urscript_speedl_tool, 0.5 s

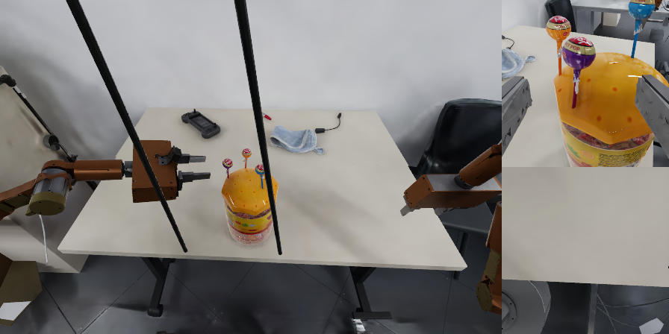R 456 531 368, 0 98 19, 100 0 2, 84. L -117 407 409, 92 26 30, 31 0 -95, 50. Base. Camera 679, 0 71 71, 100 0 0

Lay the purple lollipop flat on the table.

speedl(in_tool([0.000, 0.000, 0.000, 0.00, 0.00, 0.00]), a=5) # right
rq_move(0) # right
speedl(in_tool([0.007, -0.006, 0.055, 0.00, 0.00, 0.00]), a=5) # left
rq_move(114) # left
set_base([0.000, 0.000, 0.000])
